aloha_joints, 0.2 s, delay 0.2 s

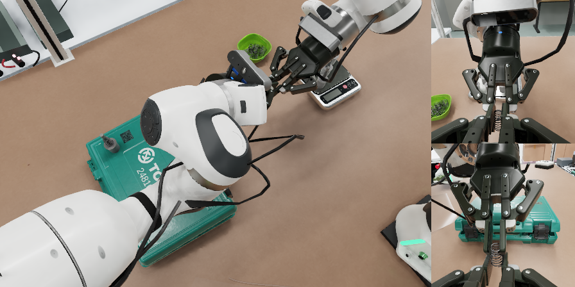R joints -71 19 67 -138 53 121 -134, 449 -332 187, -3 90 -44, 100 3 0, 18. L joints -46 62 -33 -62 -43 172 83, 449 -325 218, 3 -88 -47, -100 -3 0, 14. Camera 152 15 810, 36 -24 -90, -53 -85 1
[-0.803, 1.079, -0.570, -1.080, -0.751, 3.004, 1.447, 0.15, -1.237, 0.325, 1.165, -2.409, 0.930, 2.105, -2.332, 0.20]

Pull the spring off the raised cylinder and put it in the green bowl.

[-0.806, 1.081, -0.567, -1.075, -0.748, 3.001, 1.442, 0.40, -1.234, 0.335, 1.154, -2.405, 0.916, 2.106, -2.331, 0.00]
